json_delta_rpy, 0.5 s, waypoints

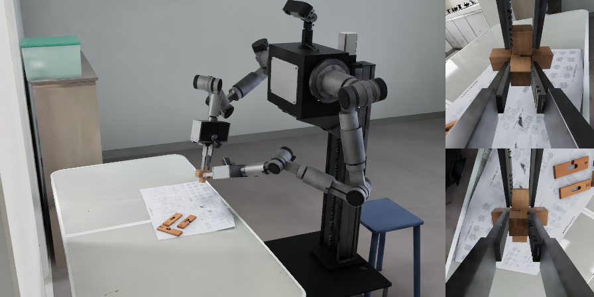R 404 2 151, 21 14 -97, 87 43 25, 18. L 402 25 125, 51 -79 -33, -86 -43 -27, 18. Camera 950 1674 864, -32 -88 -34, -94 35 0

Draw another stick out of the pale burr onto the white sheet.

{"right": {"position": {"x": 3.0, "y": -3.8, "z": -0.5}, "rotation": {"roll": 3.5, "pitch": 3.5, "yaw": -19.8}, "grip": 0.00}, "left": {"position": {"x": 0.2, "y": -0.1, "z": 0.6}, "rotation": {"roll": -0.1, "pitch": -0.1, "yaw": 0.0}, "grip": 0.00}}
